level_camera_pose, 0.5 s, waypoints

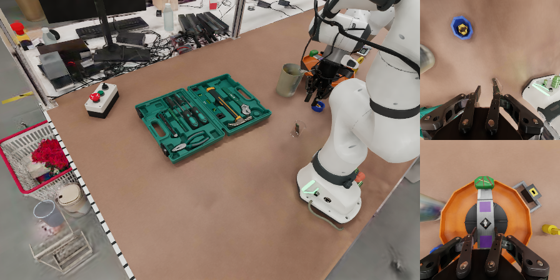R 686 636 1073, -15 97 21, 80 -1 60, 44. L 475 627 767, -16 94 -29, 39 -21 -90, 35. Camera 757, 6 76 64, 100 -8 0
R671659518485597521580499560044 L619657442484594471539479410035

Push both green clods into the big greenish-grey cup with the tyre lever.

R671657518485597520580500560004 L607662422453579460565500424035
